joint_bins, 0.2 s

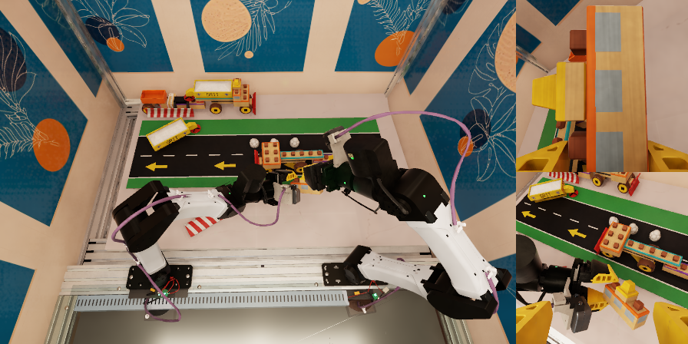R joints 44 56 85 -68 9 15, 194 -157 352, 66 42 -62, 46 -88 -11, 66. L joints -56 100 50 29 13 48, 247 -120 144, 33 -88 -33, -76 -4 -65, 43. Camera -166 -1 943, 50 -1 -87, -1 -100 0

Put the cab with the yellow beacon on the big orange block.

124 147 140 112 118 113 179 133 125 119 145 135 151 0
